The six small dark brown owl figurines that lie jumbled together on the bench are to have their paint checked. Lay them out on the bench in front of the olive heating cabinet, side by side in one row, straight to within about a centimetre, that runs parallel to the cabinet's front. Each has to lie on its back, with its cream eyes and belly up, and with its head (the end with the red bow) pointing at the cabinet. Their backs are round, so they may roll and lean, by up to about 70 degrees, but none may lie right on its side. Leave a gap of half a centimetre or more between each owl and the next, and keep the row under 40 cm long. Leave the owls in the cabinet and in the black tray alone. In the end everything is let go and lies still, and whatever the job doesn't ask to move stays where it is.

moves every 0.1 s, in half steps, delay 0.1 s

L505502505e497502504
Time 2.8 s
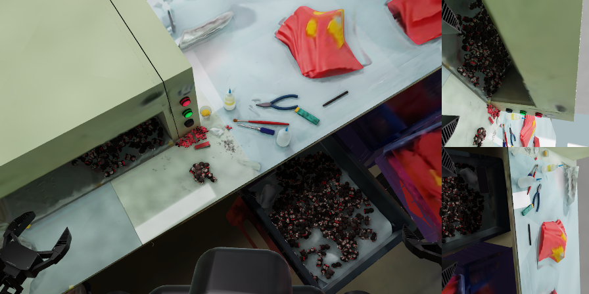C568 R611739301469558576592499539094e601744193 L395739301538527589592499461095e422746182

L519508522500504498500e492508513
L541516544499510494500e481518529
L564520564497516491500e470524543
L586522576497520491500e464528555
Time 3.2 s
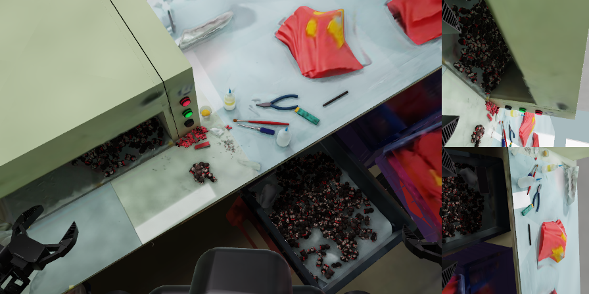C568 R611739301469558576592499539094e601744193 L400742307542527587590496457095e420748186

L607524582495524493500e460530566
L624526583494528497500e458528576
L635526576494530501500e455524581
L643528566491530505500e457518586
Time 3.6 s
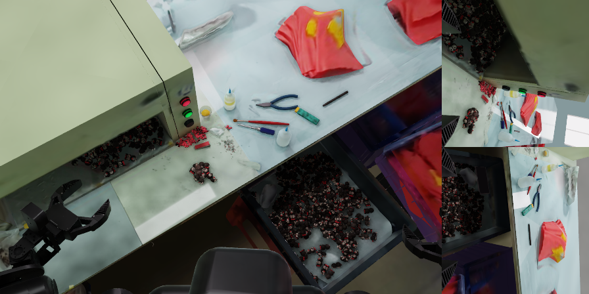C568 R611739301469558576592499539094e601744193 L421748323556529578582491444095e412753199

L643530552488530508500e456512588
L636532536489530514500e458506586
L622538523491528519500e463500581
L606540510490524521500e467494573
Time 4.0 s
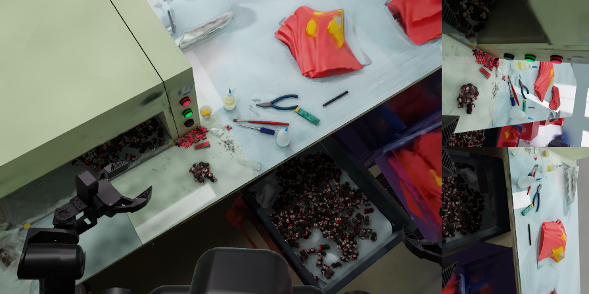C568 R611739301469558576592499539094e601744193 L448755333567539563571492430095e404755215

L587542501492520521500e471490564
L568538496494518521500e474488554
L548536492495514519500e480488545
L532526493497510516500e484490534
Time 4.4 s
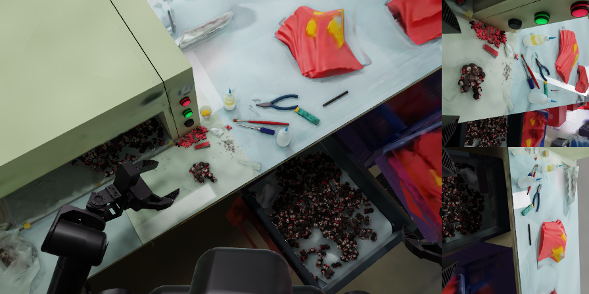C568 R611739301469558576592499539094e601744193 L463764333568553551562497421095e398754227

L519516495498506510500e491494519
L509506497e496498510
hold
hold
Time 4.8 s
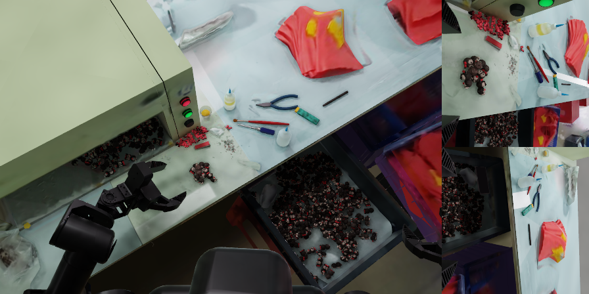C568 R611739301469558576592499539094e601744193 L467767332566557548559500419095e397753231

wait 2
L504498501e499500504
L517494505502506498500e502502514
L537488509503514494500e505504527
L553484511505520495500e509506540
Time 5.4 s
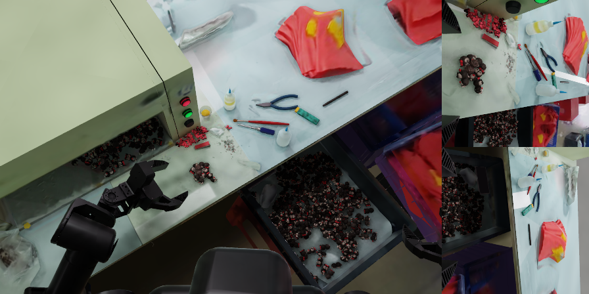C568 R611739301469558576592499539094e601744193 L469766333568556547557500418095e397753233

L569478512507524495500e511506553
L586474509509530495500e513504565
L595472504511536498500e515500574
L600474499512540500500e518494582
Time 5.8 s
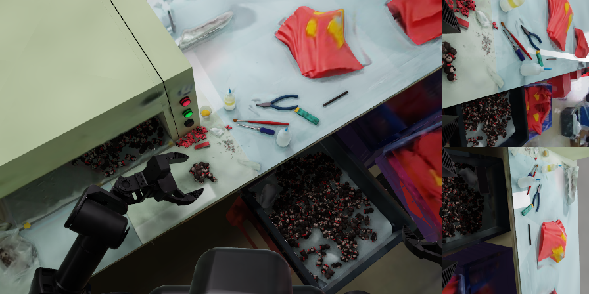C568 R611739301469558576592499539094e601744193 L484762334577552536540504408095e399753244

L601478493511544504500e519488589
L598486485512546510500e518478593
L591492479514548515500e518468595
L577504475515550521500e518460593
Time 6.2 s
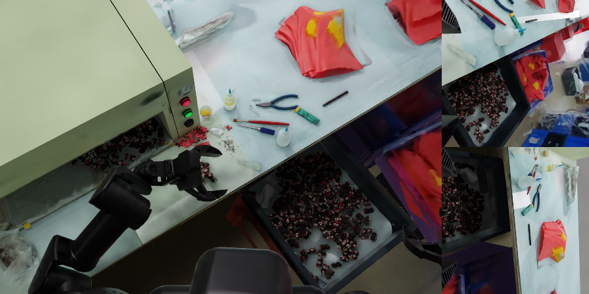C568 R611739301469558576592499539094e601744193 L503758332583554515509513401095e402750261

L561518476516550527500e519452591
L543528477515548531500e517444586
L521538483516544537500e516436580
L499544492515540541500e515432574
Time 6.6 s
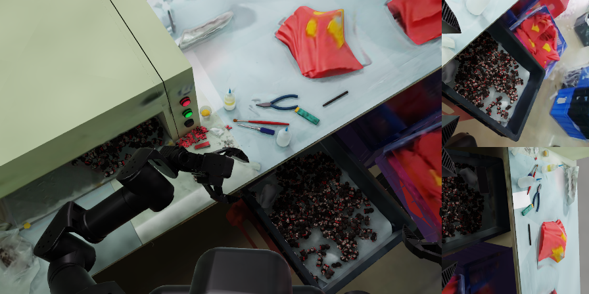C568 R611739301469558576592499539094e601744193 L514763326572569494472521406095e406740278

L478546500514538545500e513428565
L457546513514532545500e510428557
L443542523514526545500e508428546
L434536529512522545500e508432538
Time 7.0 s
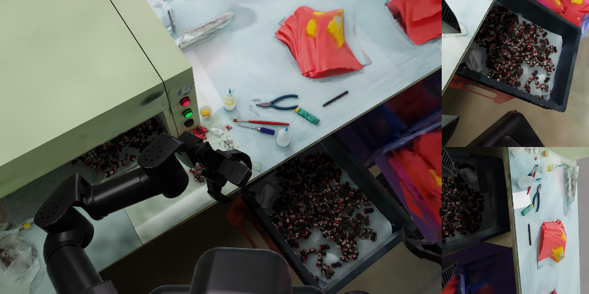C568 R611739301469558576592499539094e601744193 L508772327544589487444516419095e408727291

L431526533511518541500e509438532
L433518533510514536500e506446523
L440510530507510530500e505456517
L453504522504506521500e504466511
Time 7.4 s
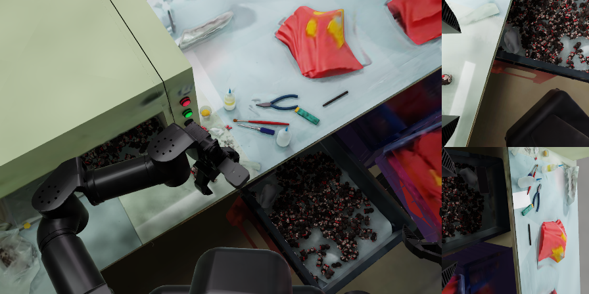C568 R611739301469558576592499539094e601744193 L495778333517598490431504427095e409715296

L471502513504504513500e501480506
L489502506501502506500e502492502
hold
hold
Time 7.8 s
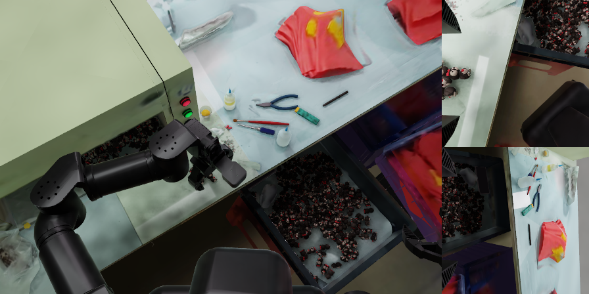C568 R611739301469558576592499539094e601744193 L489778335509599491430500429095e409712298

hold
hold
L500502498500500500460
L500504498500500500460
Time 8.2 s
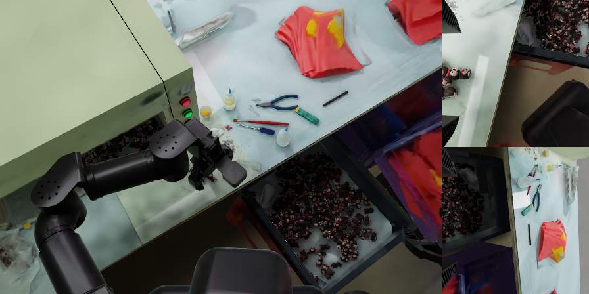C568 R611739301469558576592499539094e601744193 L490778335509599491430500429093e410712298

L500506498500498500460
L500506500500498500460
L500506498500498500469
L500508498500498500479
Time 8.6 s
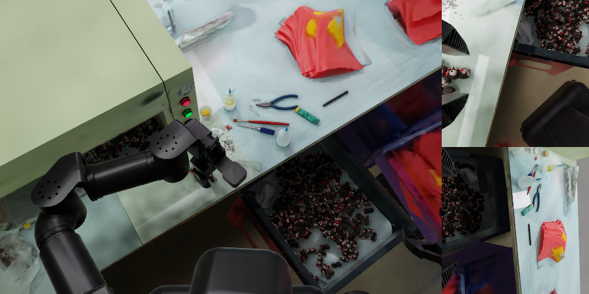C568 R611739301469558576592499539094e601744193 L489779335509599491430500428044e410712298

L500518498500500500490
L500528500e502500500
L500532498e502502500
L500526500
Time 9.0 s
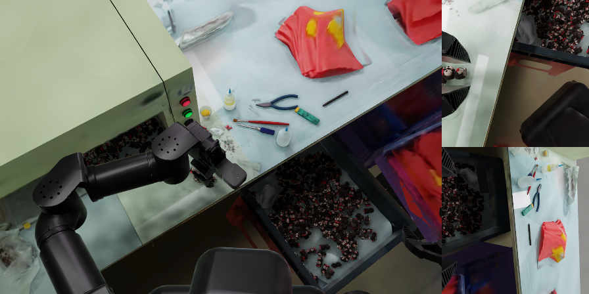C568 R611739301469558576592499539094e601744193 L489783335509599491431500428029e410712298

L500518500
L500514500
L500510500
L500506500500500500481
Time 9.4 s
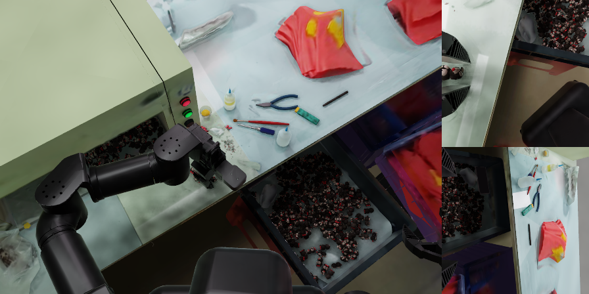C568 R611739301469558576592499539094e601744193 L489786335508599491431500428029e410713298

L500504498500500500481
L502502500500500500486
L502502500500500500495
L500502500500500500495
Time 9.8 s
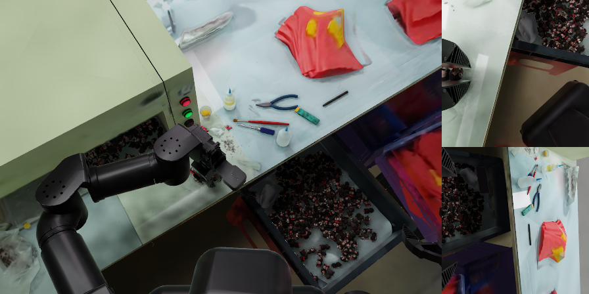C568 R611739301469558576592499539094e601744193 L490786335508599491430500428016e410713298

L500502500500500500495
L500490500500500500504
L500478500
L500468500
L500464502
L500466502
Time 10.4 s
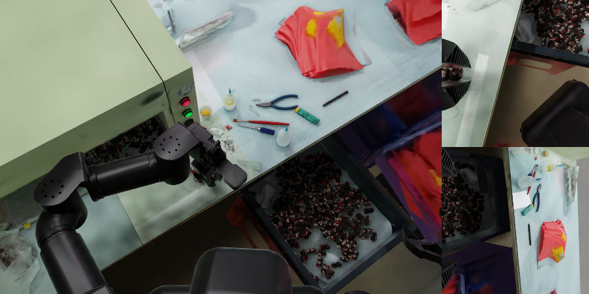C568 R611739301469558576592499539094e601744193 L490782335508599491430499428016e410712298

L499466504
L499474504
L500484502
L500494500
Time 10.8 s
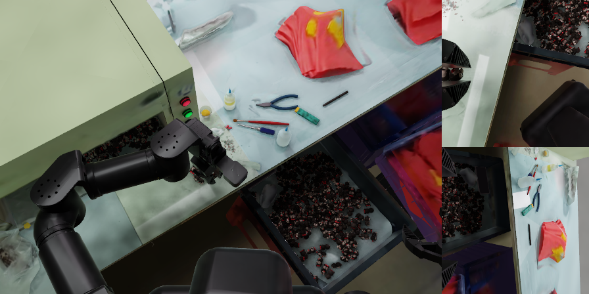C568 R611739301469558576592499539094e601744193 L490777335508599491430499428016e410710298

L498496502
L498496502
L498496502
L500496502
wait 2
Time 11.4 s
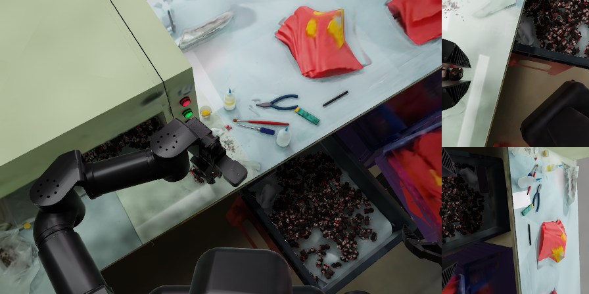C568 R611739301469558576592499539094e601744193 L490777335508599491430500428016e409709298

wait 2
L490500500e491498494
L464502500502504502500e472490485
L425506497503510505500e448482471
L394508490503514507500e429474455
L374508478503518507500e417468439
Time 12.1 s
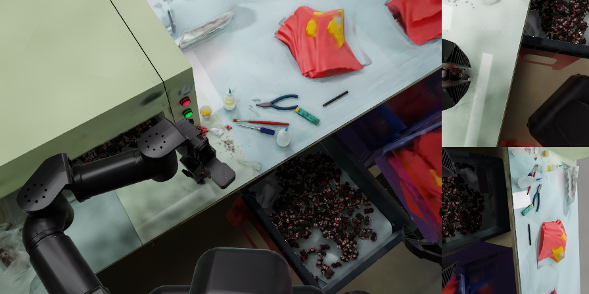C568 R611739301469558576592499539094e601744193 L479777334506599492427499432016e402707294

L367506460501520504500e412466424
L366504444497518504500e414468412
L376502430494518499500e422474403
L395500419495518495500e432480399
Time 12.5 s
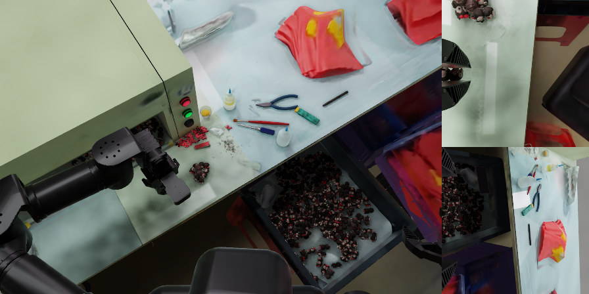C568 R611739301469558576592499539094e601744193 L453778325502600491418497443016e386701278

L415498416493516493500e444486401
L439498422494512491500e460492414
L460498438495508491500e473496432
L479498460497506493500e485498457
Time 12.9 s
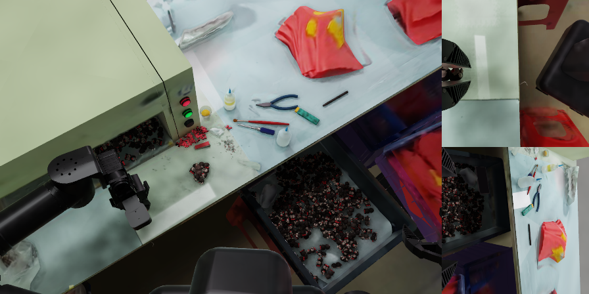C568 R611739301469558576592499539094e601744193 L437778310506599486412499452016e375698261

L495500483e495500483
hold
hold
hold
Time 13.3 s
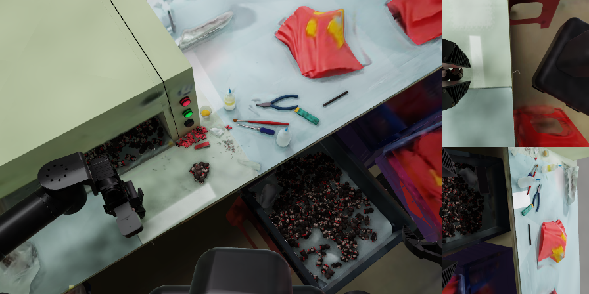C568 R611739301469558576592499539094e601744193 L435778306508599485412500453016e374698256

hold
L500512500
L500524500
L498532498
L498530498
L498526498
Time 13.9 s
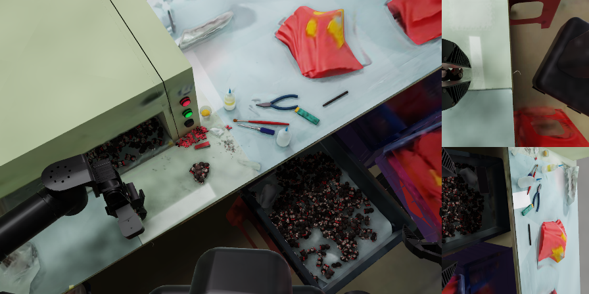C568 R611739301469558576592499539094e601744193 L435782306509599485412501453016e374699257

L500520498
L500514498
L500510500
L500506500500500502514
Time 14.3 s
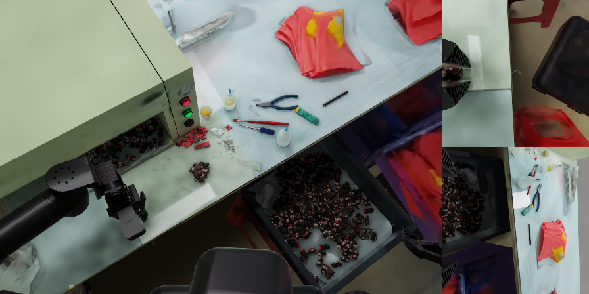C568 R611739301469558576592499539094e601744193 L435785306509599485411501454016e374700258

L500504500500500502513
L500502500500500500510
hold
hold
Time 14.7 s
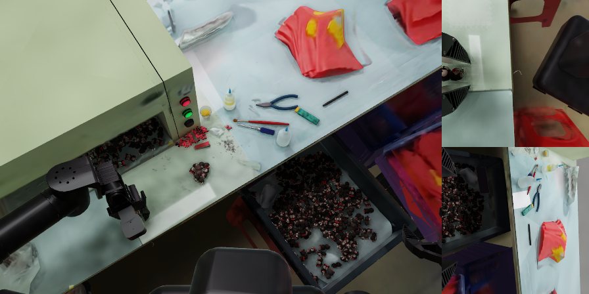C568 R611739301469558576592499539094e601744193 L435786306508599485412500453027e374700258

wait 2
L498488500
L500476500
L502468502
L502474502
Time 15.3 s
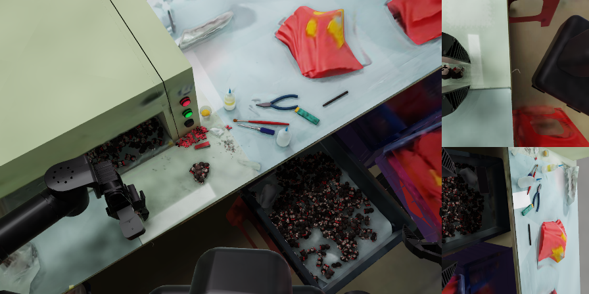C568 R611739301469558576592499539094e601744193 L435783306508598485412500453027e374699257

L499474504502500500517
L500472502502500500517
L502470502502500500513
L502482502500500500505
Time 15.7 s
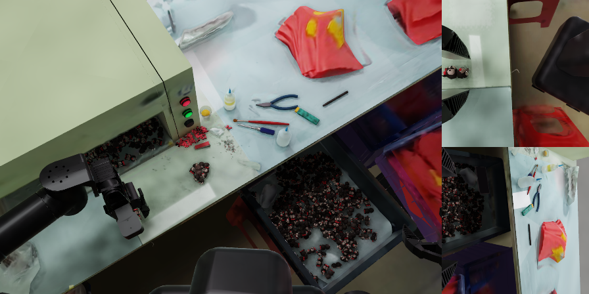C568 R611739301469558576592499539094e601744193 L435778306508599485411500453041e374698256

L501492504
hold
hold
hold
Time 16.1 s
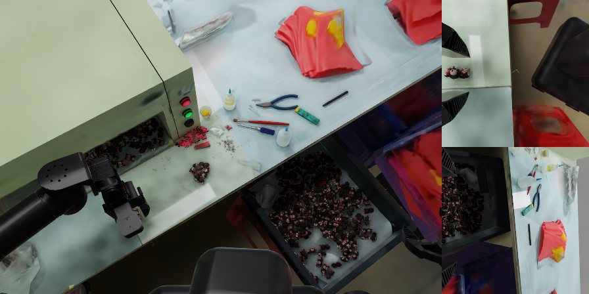C568 R611739301469558576592499539094e601744193 L435777306508599485412500453044e374698257

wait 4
L508500503500498498500e501500504
L532498516499494494500e508496524
L563498533497490491500e519490552
L587498548495486491500e533484579
L602498556495480493500e547476593
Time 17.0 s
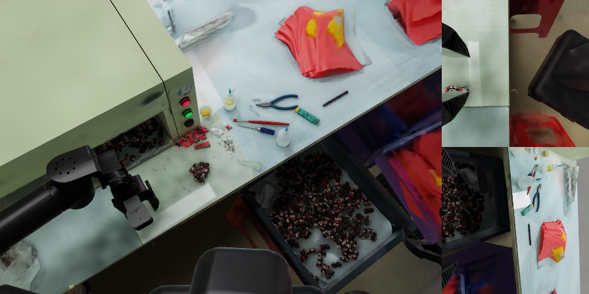C568 R611739301469558576592499539094e601744193 L444776311514598484414503448044e377696264

L605502563496476497500e560464600
L598506568499474504500e574454600
L583512573502470513500e587446596
L562516574507468519500e597440586
